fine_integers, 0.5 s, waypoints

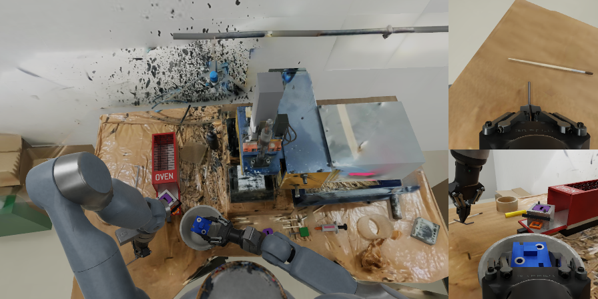R 326 85 69, 39 83 -40, 90 -43 -1, 60. L 232 323 45, -25 32 -91, 86 51 -6, 4. Camera 48 24 1187, 47 -3 -88, -5 -100 1
32590,8533,6904,-18853,-11863,-12198,5992,23185,32285,4516,-13706,-23756,-2154,359

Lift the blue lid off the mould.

32591,8525,6889,-18875,-11865,-12184,1826,22418,34066,3478,-13778,-23848,-3177,0
